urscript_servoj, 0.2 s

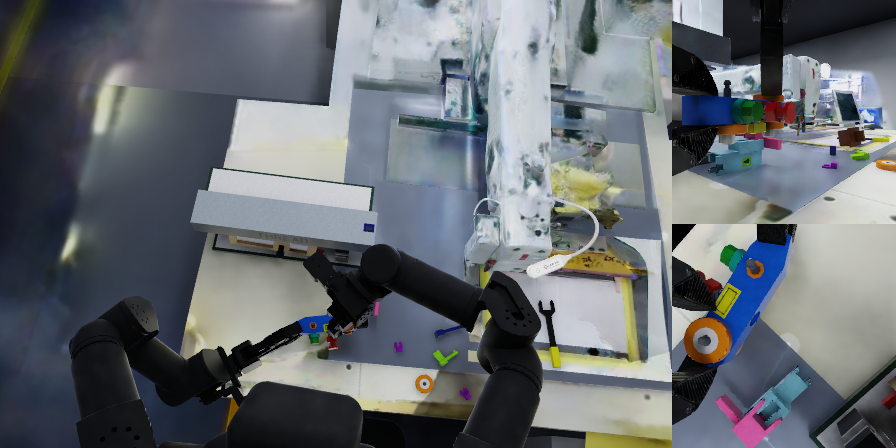R joints -68 -26 87 -91 -134 68 -67, 337 -57 134, 0 -1 -100, 71 -70 1, 51. L joints -63 33 -151 -93 -8 29 76, 313 60 104, 57 -82 0, 0 0 -100, 26. Camera 62 -41 1441, 37 2 -93, 9 -100 1
servoj([-1.1823, -0.4585, 1.5129, -1.5842, -2.3368, 1.1847, -1.1707]) # right
rq_move(132) # right
servoj([-1.1044, 0.5703, -2.6311, -1.6254, -0.1428, 0.4987, 1.3218]) # left
rq_move(192) # left

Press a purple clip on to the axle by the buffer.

servoj([-1.1230, -0.6285, 1.4680, -1.8096, -2.2858, 1.0425, -1.2122]) # right
rq_move(135) # right
rq_move(255) # left
